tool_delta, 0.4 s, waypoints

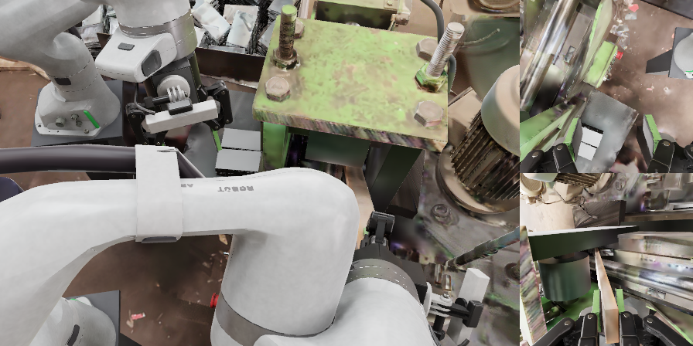R 156 578 212, 24 75 62, -15 66 -73, 18. L -104 566 354, 11 94 -32, -95 0 -31, 74. Camera 974, 0 87 49, 100 0 0

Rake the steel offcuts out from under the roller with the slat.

R496458478482500498483 L500501501501500500500
